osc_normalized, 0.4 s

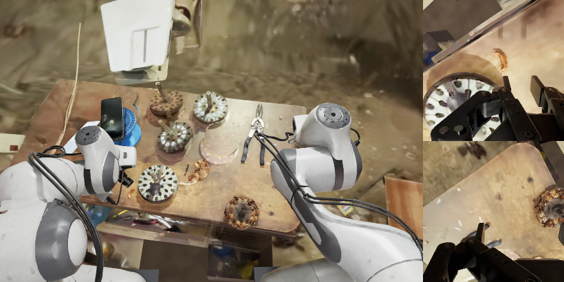R 316 -273 260, 3 2 -100, -72 69 -1, 88. L 366 288 82, -2 -1 -100, 66 75 -2, 31. Camera -34 -38 1170, 45 1 -89, -2 -100 -2

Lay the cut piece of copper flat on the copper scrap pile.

[-0.003, 0.009, -0.026, -0.016, 0.023, 0.049, -1.00, -0.055, -0.015, -0.044, 0.000, -0.003, -0.011, 0.29]
